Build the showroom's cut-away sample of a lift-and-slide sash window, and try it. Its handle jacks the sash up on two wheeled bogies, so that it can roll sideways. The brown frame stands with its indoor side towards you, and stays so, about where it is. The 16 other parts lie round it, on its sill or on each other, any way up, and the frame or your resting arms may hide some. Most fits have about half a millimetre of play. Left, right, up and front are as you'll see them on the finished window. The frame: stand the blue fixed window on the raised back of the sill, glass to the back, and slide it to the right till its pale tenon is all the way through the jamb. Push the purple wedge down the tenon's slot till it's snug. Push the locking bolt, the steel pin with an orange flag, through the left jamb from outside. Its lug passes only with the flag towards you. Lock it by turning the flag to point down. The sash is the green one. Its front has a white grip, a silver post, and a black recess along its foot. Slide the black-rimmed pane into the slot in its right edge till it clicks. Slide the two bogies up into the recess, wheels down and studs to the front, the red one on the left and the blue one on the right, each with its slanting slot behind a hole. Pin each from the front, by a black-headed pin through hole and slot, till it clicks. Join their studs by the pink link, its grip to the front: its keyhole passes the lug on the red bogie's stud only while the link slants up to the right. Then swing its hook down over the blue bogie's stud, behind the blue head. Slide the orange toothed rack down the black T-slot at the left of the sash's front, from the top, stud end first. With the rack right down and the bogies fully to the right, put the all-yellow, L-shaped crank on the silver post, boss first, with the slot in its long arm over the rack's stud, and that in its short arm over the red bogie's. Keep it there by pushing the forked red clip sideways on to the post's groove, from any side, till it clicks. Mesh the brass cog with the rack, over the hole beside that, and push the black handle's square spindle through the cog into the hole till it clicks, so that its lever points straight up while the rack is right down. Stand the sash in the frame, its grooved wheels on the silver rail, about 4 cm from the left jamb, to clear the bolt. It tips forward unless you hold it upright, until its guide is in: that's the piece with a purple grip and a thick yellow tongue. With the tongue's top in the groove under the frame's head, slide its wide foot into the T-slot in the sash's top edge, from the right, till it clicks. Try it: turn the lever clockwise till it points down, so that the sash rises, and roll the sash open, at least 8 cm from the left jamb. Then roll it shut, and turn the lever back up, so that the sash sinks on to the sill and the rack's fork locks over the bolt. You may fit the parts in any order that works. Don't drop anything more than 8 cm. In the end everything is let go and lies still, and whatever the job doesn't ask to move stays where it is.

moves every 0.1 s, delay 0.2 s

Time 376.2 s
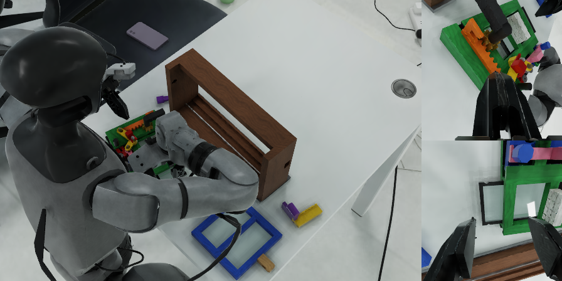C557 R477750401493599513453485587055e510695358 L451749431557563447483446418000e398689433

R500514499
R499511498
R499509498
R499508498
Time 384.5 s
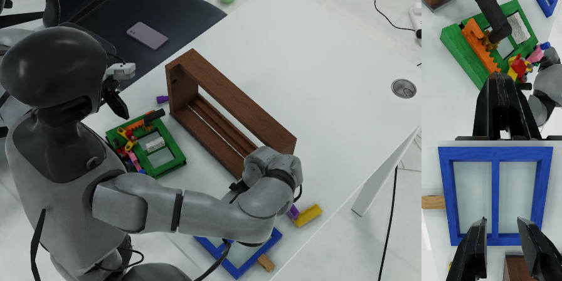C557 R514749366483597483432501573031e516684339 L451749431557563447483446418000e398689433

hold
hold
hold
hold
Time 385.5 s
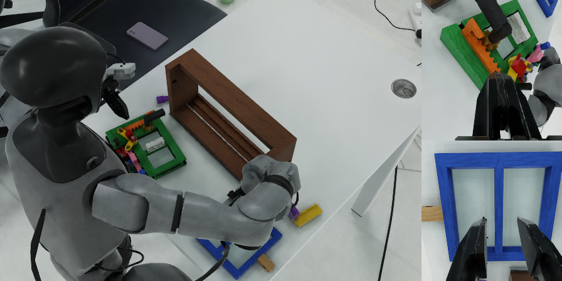C557 R513754364481596481432501574031e515686339 L451749431557563447483446418000e398689433

R501507500
R502504500
R501504500
R501505500
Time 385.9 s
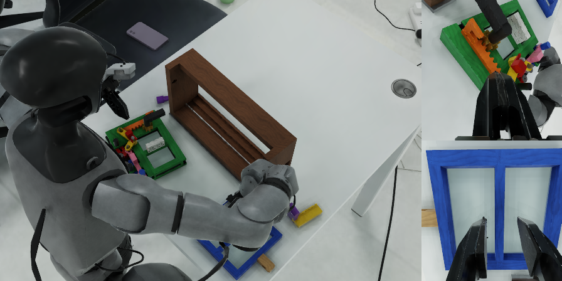C557 R513757364482597482432501574031e515688339 L451749431557563447483446418000e398689433

R500506500
R501504500
R501503500
R501503500
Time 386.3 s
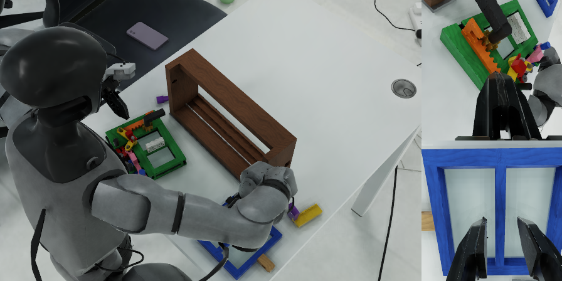C557 R513759363482597482432501574031e515689339 L451749431557563447483446418000e398689433

R501503500
hold
R501500501500500499468
R501500500500500499468
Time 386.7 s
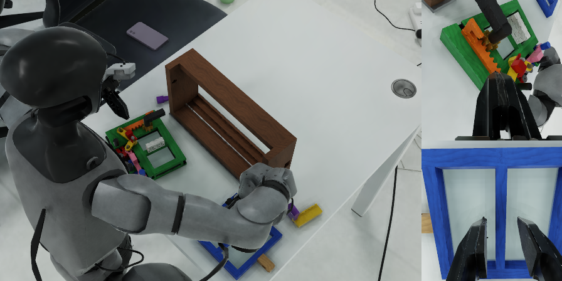C557 R513760363482597482432501574031e515690339 L451749431557563447483446418000e398689433

R500500501500500499483
R500500501500500500491
R500500500500500500491
R500500500500500500491
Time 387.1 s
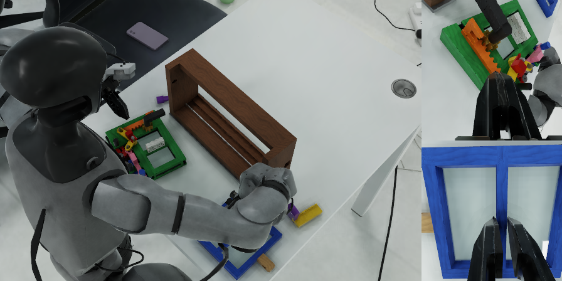C557 R513760363482597482433502574010e515690339 L451749431557563447483446418000e398689433

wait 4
R500489500
R500478500
R505475489501501501491
R511480477500503501491
R511487475
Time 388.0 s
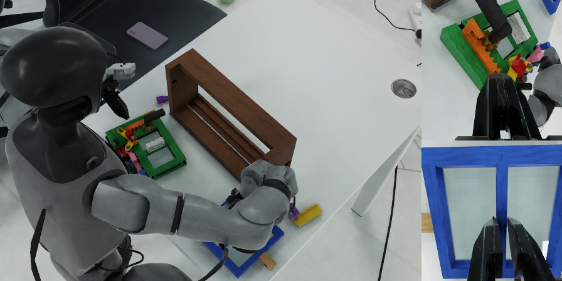C557 R514756363483597482433502575010e515687337 L451749431557563447483446418000e398689433

R509488476500508501491
R509487473500514500491
R505488475501519500491
R499490484502520501491
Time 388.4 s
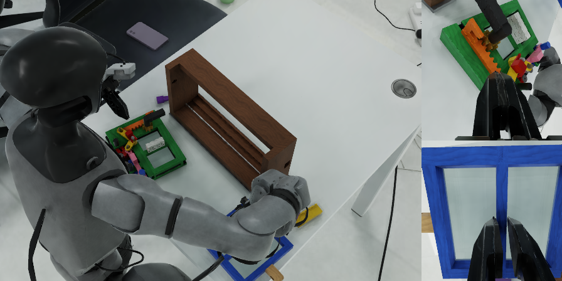C557 R517750353481597483440503580010e514682330 L451749431557563447483446418000e398689433

R495493492502521501490
R493495495501521501491
R489498497500521501491
R487500499500521501491
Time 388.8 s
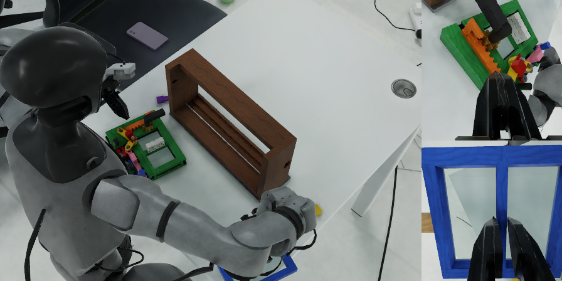C557 R518747347478597489461502592010e512677323 L451749431557563447483446418000e398689433

R485502504500522501491
R483503506500522501491
R480505511500522501490
R478506514499522501491
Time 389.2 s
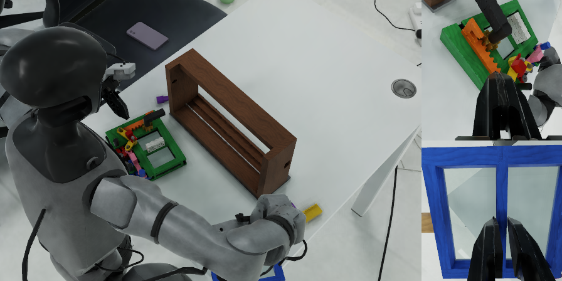C557 R514747348476597496486501599010e509674319 L451749431557563447483446418000e398689433

R476509520499521501491
R477510521499518500490
R478510519499514501491
R486506511499509501491e501512500
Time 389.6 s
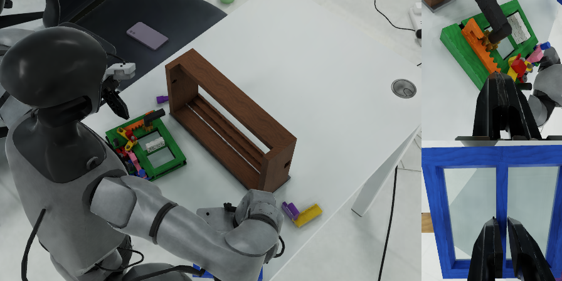C557 R507749354475597502511501599010e509674318 L451749431557563447483446418000e398689433

R490505508499505500491e501513501
R493503512500502499491
R494502517502501498491
R494503511
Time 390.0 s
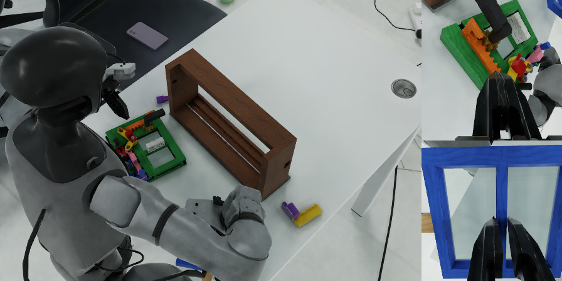C557 R502752359474596503522503597010e510678319 L451749431557563447483446418000e398689433

R495502508
R496502507
R497501506
R497501505
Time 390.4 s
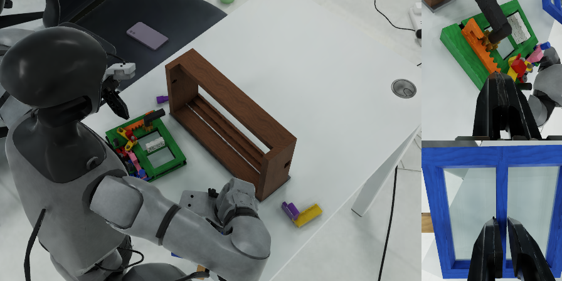C557 R500753363474597504524502597010e511682321 L451749431557563447483446418000e398689433

R497501505500500500491
R497501505
R497501505
R499501503
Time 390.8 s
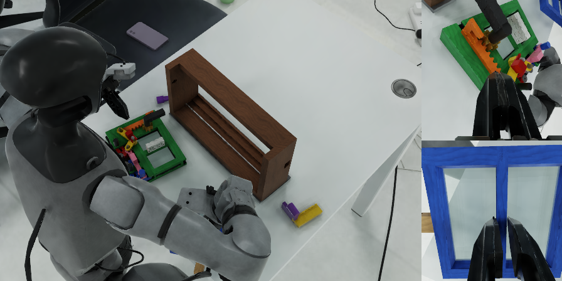C557 R499754365474597504525502597010e511683322 L451749431557563447483446418000e398689433

hold
hold
hold
R499504500
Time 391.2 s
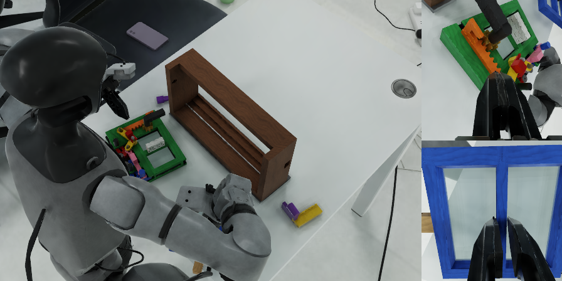C557 R498754365474597505525502597010e511684323 L451749431557563447483446418000e398689433

R499507500
R500509500
R500508498
R499507498
R499506498
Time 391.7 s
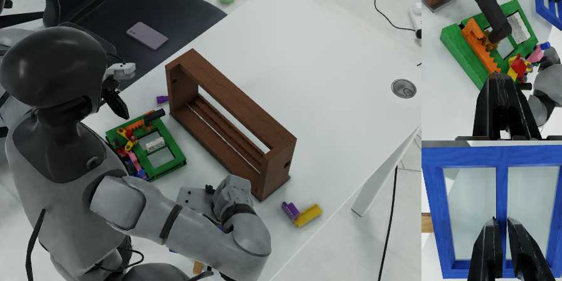C557 R498756366475597505525502597010e512685324 L451749431557563447483446418000e398689433

R499506499
R499505498
R499505498
R499505498
